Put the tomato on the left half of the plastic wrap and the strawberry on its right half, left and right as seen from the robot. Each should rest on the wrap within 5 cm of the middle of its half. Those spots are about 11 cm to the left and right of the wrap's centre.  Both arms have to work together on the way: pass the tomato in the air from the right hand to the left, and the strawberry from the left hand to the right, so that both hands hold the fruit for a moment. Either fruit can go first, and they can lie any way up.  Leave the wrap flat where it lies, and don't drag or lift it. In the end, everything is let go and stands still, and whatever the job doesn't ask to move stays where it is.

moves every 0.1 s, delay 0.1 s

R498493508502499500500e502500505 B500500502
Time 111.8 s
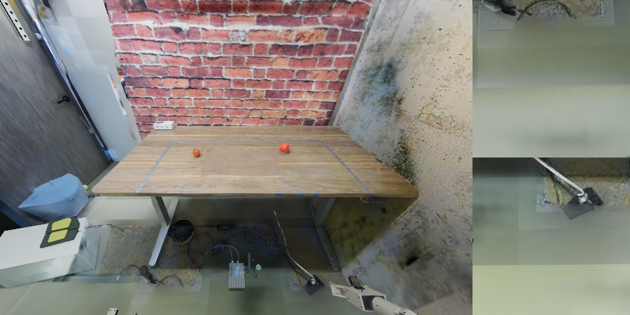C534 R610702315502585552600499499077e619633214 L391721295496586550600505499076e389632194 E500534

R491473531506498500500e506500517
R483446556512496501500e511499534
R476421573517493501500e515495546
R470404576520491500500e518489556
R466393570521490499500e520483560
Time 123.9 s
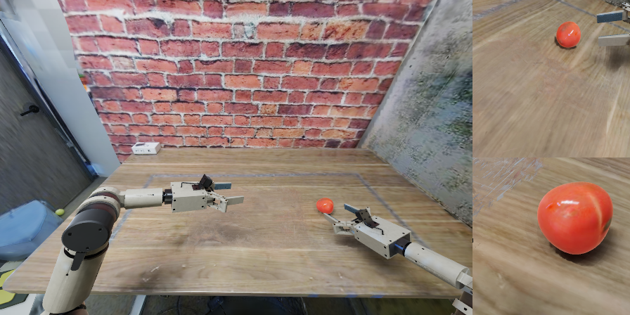C535 R585616339474544586593486535077e650613238 L504588335589529535542475413076e414612268 E500535

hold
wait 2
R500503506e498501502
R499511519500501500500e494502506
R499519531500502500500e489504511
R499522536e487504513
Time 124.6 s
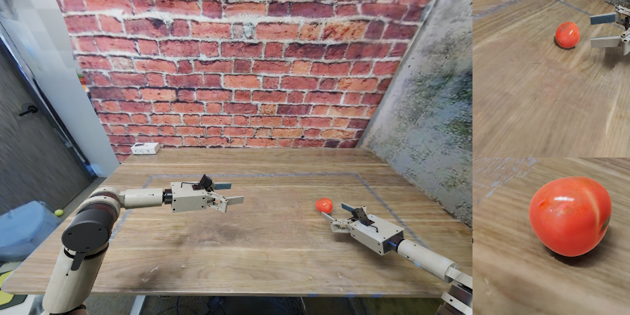C535 R585621347475544586593486534077e649614240 L503588335589529535542475413076e413612267 E500535

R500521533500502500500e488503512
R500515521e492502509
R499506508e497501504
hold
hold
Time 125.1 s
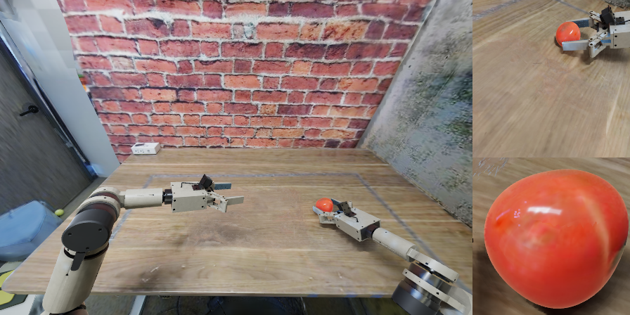C535 R585627356477544587594486532077e645615243 L503588335589529535542475413076e413612267 E500534

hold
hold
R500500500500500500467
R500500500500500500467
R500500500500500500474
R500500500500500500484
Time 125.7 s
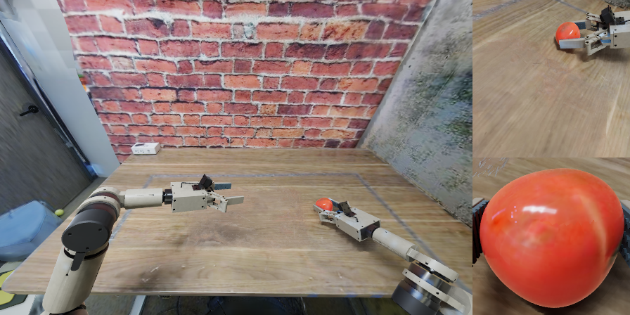C535 R585627356477544587594486532061e645614244 L503588335589529535542475413076e413612267 E500534

R500500500500500500484
R500500500500500500484
R500494500
R500488500
R500488500
R500494500
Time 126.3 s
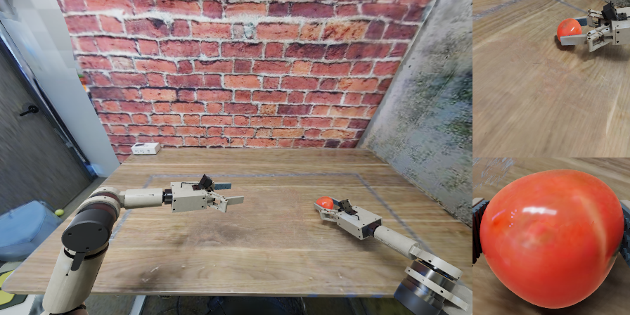C535 R584623356477544587594486532061e645614245 L503588335589529535542475413076e413612267 E500534

Re496503499
Re496504499
hold
hold
hold
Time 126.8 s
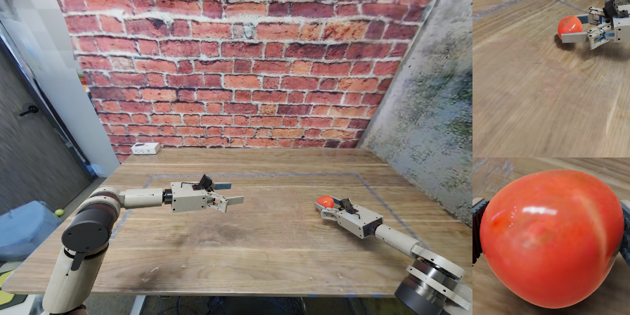C535 R585623356477544587594486532061e642614247 L503588335589529535542475413076e414612267 E500534

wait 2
R485495502503496497490e496500504
R446480503512486490490e484502515
R401462497523475483490e470502526
R371451483530468479490e461500532
R366449465533467478490e458497532
R385456456531472481490e463495526
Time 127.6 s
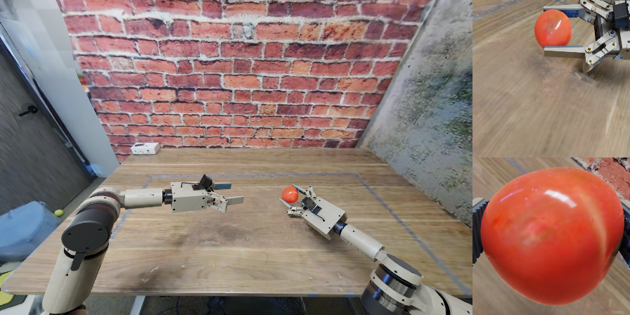C535 R532603349446517582561440552061e631615256 L503588335589529535542475413076e413612267 E500534

R427473465520482489490e476496516
R473490485507493496490e491498506
R496499497
hold
hold
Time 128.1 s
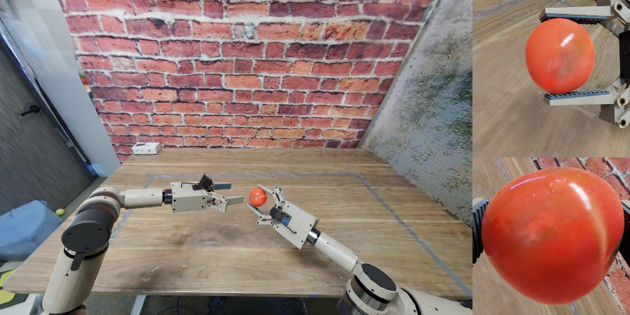C535 R514596340435509575546426549061e623613262 L503588335589529535542475413076e415610268 E500534

hold
L505503501499500502500e503496503
L516509504497501505500e509489508
L527514507496501508500e517480513
L533517507495501511500e522474514
L532517505496501513500e523471514
L526514504497500511500e519474511
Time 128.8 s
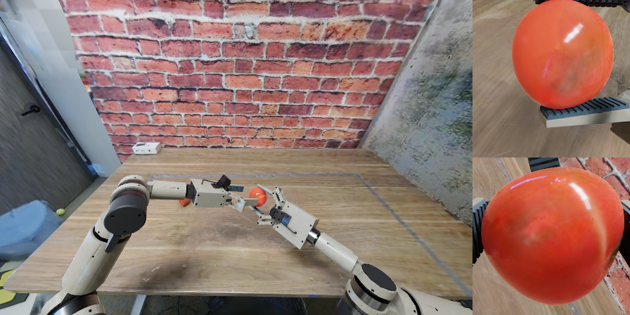C535 R514596340435509575546426549061e623614261 L518597338582548531546477414076e421602273 E500534

L516508502499500507500e512484506
L506502501e504493502
hold
hold
hold
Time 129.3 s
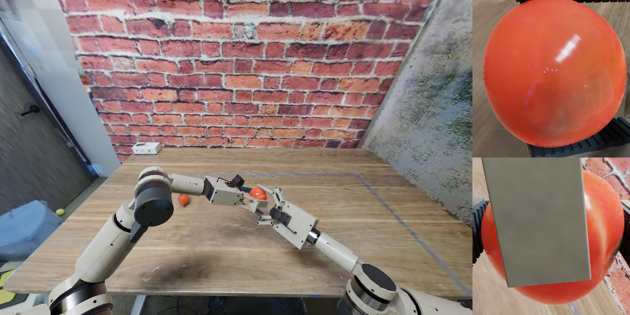C535 R514596340435509575546426549061e623614262 L520598338580552531547478414076e425597275 E500534

hold
L500500500500500500468
L500500500500500500468
L500500500500500500475
L499500500500499500488
L499500500500499500488
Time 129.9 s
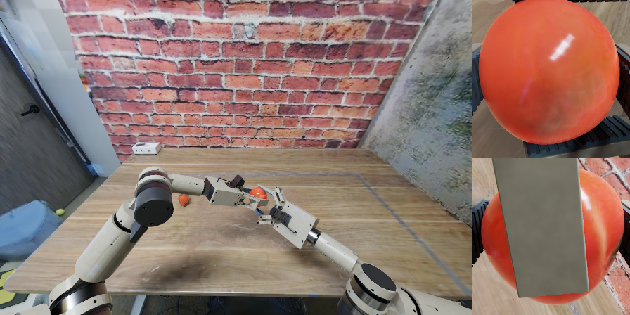C535 R514596340435509575546426549061e623613262 L520598338580552531547478414057e425597275 E500534

L500501501499500500488
hold
hold
R499499500501500500516
R499499500501500500516
